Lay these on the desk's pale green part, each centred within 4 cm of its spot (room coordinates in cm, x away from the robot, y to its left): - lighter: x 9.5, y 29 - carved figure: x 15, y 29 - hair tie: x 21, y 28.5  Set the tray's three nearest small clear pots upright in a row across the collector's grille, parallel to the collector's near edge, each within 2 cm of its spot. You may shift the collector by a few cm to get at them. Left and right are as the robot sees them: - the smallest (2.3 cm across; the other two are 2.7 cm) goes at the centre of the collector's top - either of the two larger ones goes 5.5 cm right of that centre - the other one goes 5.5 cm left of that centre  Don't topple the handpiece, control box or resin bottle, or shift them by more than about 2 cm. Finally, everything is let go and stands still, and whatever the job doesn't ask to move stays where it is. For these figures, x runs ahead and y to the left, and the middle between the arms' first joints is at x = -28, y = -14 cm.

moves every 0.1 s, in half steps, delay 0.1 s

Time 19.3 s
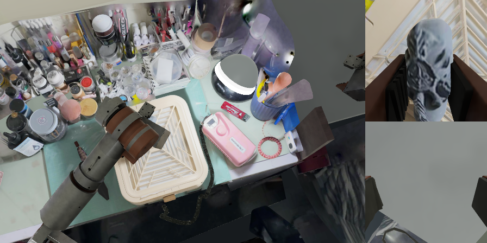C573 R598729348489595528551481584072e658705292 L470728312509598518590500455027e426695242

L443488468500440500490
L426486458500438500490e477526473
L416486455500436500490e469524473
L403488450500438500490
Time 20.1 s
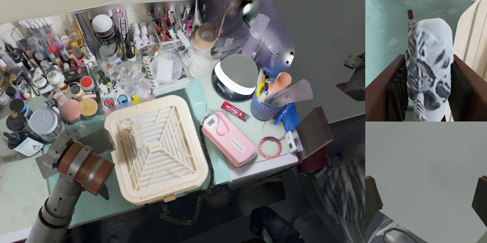C573 R598729348489595528551481584072e658705292 L435723293490598518587500548027e421706229

L405524449500438500490e477526456
L405532449500436500490
L409538450500436500490
L419540453500436500490
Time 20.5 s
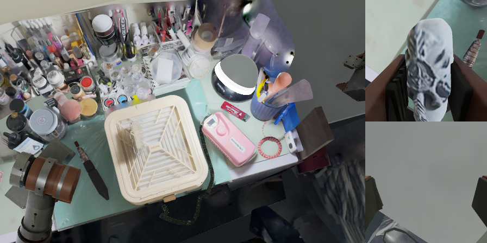C573 R598729348489595528551481584072e658705292 L414729282483598511555500584027e418712220

L427538458500436500490
L433540460498436499490
L437542462498436499490
L458536475500442500490e535506491
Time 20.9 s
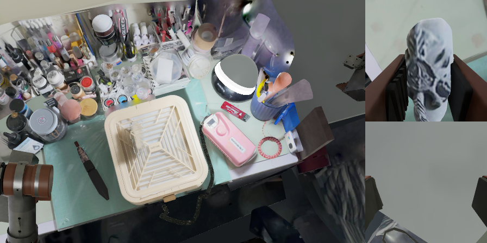C573 R598729348489595528551481584072e658705292 L398737273479598502508500600027e418715213

L479530487500446500490e543502504
L494522494498460499490
L497516497500472500490
L499520497500486500490
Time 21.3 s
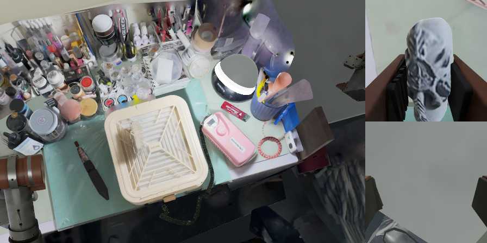C573 R598729348489595528551481584072e658705292 L394743270480598494473500596027e424716213

L499526497
L499526497
L499524497
L500512500500500500514
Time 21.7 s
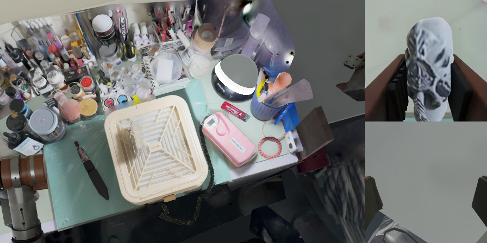C573 R598729348489595528551481584072e658705292 L393748270480598494470500595027e425716211

L500504500500500500514e489502494
L500500500500500500511e489502496
hold
hold
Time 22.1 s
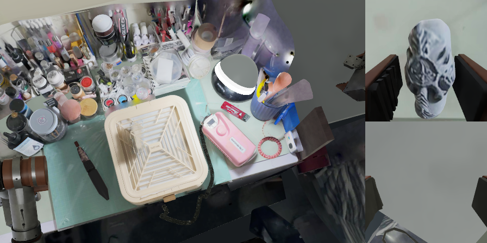C573 R598729348489595528551481584072e658705292 L393749270480598494470500595040e424717210

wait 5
L500490500
L500480500
L500472500
L500466500
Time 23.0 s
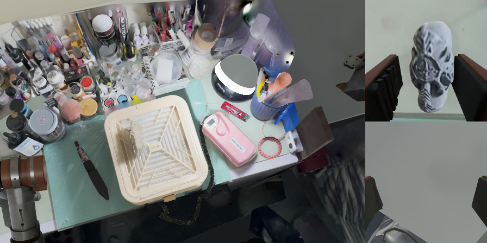C573 R598729348489595528551481584072e658705292 L393747270480598493469501595040e424716211

L501474503502512501500
L501484503501522503500
L509486503498536506500
L520486505498546506500
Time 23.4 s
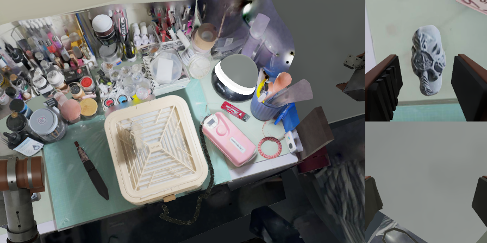C573 R598729348489595528551481584072e658705292 L394741271478597496481499598040e422716212

L548478508502554507491
L575468511503560510491
L590464514503562510500
L598462516504562508500
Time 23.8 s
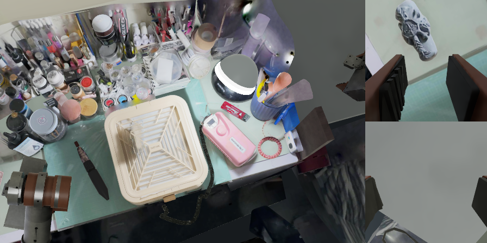C573 R598729348489595528551481584072e658705292 L406735273473596508523499597031e421717210

L610460518504562508500e537496517
L619458522504562508500e545494524
L625464523504562506500
L625470523506562508500
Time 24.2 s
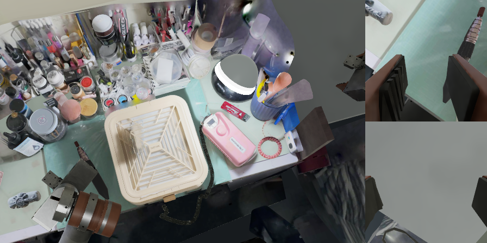C573 R598729348489595528551481584072e658705292 L429727277474594522564500576031e427716214

L625478523506562506500
L626484526508562503500
L626492526508562501500
L626496526508562501500
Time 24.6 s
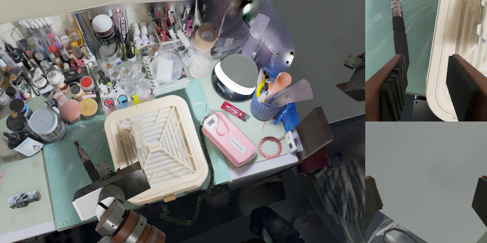C573 R598729348489595528551481584072e658705292 L457723282485592537592499539031e432714219

L624502525508560503500
L623504525509560503500
L621508524510562501500
L619512523508560501500e516490514
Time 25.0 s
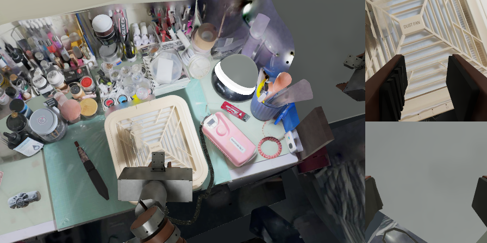C573 R598729348489595528551481584072e658705292 L484724288505589546600499492031e434711223

L617516523507560498500e521490512
L619516522506560496500
L612520519508560496500
L606522519508560496500
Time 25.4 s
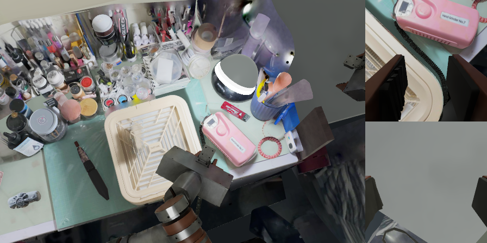C573 R598729348489595528551481584072e658705292 L510727293528586543585499448031e437709227

L600524517506560496500e515480524
L595522518506558494500e523476525
L598526516504558493500
L602530518504558493500
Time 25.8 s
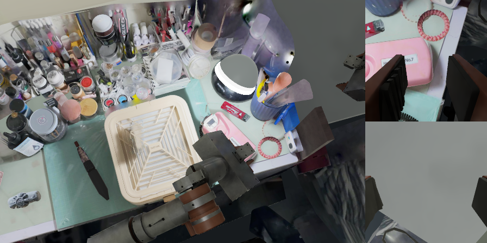C573 R598729348489595528551481584072e658705292 L533733296549582530552500415031e439703233

L582526515502548494500
L561520512501540496500
L542512508501526496500
L526504505501514498500
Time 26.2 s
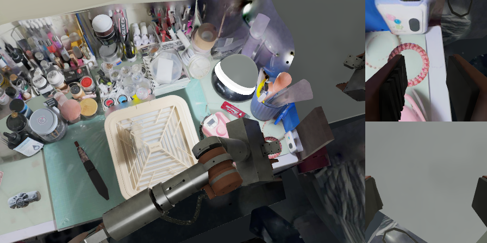C573 R598729348489595528551481584072e658705292 L549738298559580512520500402031e446694241

L512502502501508498500
L504498501
hold
hold
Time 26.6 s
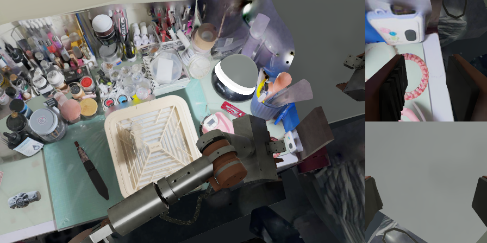C573 R598729348489595528551481584072e658705292 L552739298561579509515500401031e448692242

hold
L504512501
L506522502
L510536501500498500500
L514548503
L509540499
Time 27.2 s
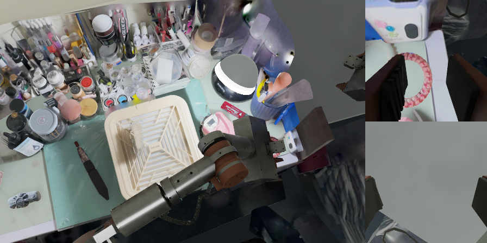C573 R598729348489595528551481584072e658705292 L553744300561579510516500401031e450692242

L504526499
L502516501
L500510500
L500504500500500500469
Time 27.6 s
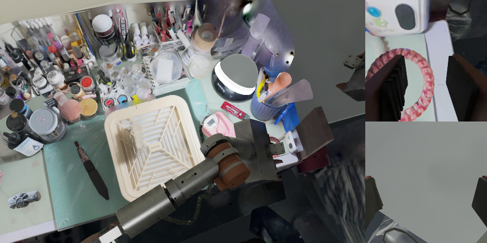C573 R598729348489595528551481584072e658705292 L554749300561579510516500401031e451693240

L500502500500500500469
L501500498500500500489
L501500498500500500491
L500500500500500500491
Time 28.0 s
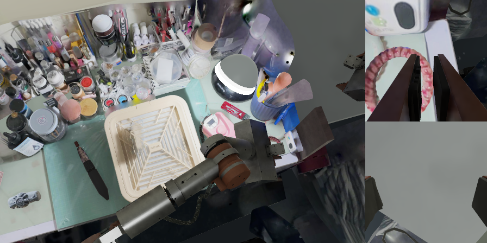C573 R598729348489595528551481584072e658705292 L554750300561579510516500401009e451693240

L500500500500500500491
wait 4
L500492500
L501482498
L500474487500496500491
L497472478501494498491
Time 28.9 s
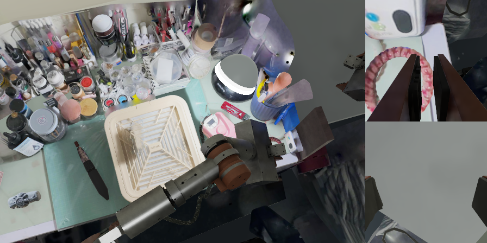C573 R598729348489595528551481584072e658705292 L554747299561579510517500401009e451694240

L495468460501488496491
L494460449502482494491
L471458444502484494491
L450456443502484494491e466558438
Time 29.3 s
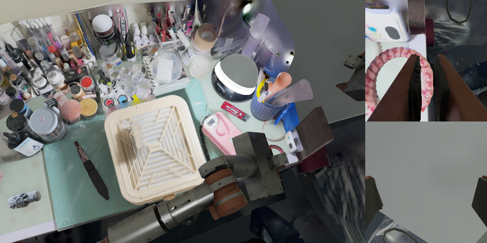C573 R598729348489595528551481584072e658705292 L552739290562577517527500404009e445701234

L422458448501488498491e457554439
L404458453498490499491
L388466475500492500491
L381474489500494500491
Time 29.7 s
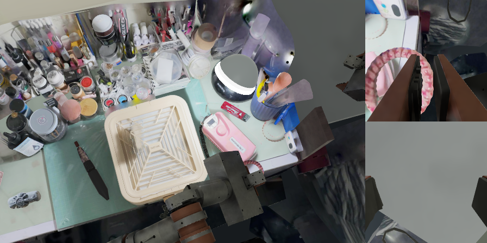C573 R598729348489595528551481584072e658705292 L535729280561576523535500406009e435711223

L377482509500480500491e448526455
L378488522499466502491e467532442
L381494527498452499491
L378496537500444500491
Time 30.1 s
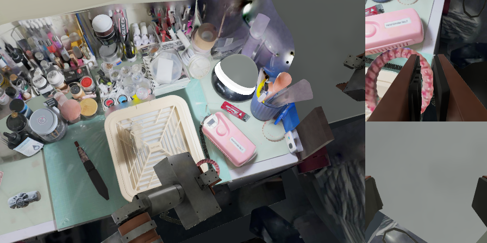C573 R598729348489595528551481584072e658705292 L509726283555576534552500415009e424716215

L376502540499448502491
L379500546499450502491
L379502546500450500491e496512469
L380504544500450500491
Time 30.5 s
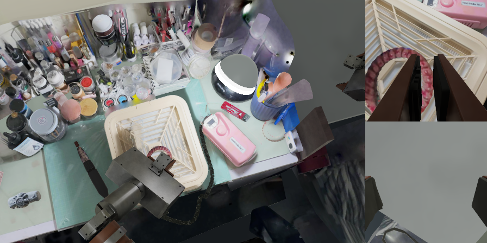C573 R598729348489595528551481584072e658705292 L482725292537577553581501442009e419719207

L378506537498446499491
L375506533500444500492
L373510525499448502492
L374512516497452501492
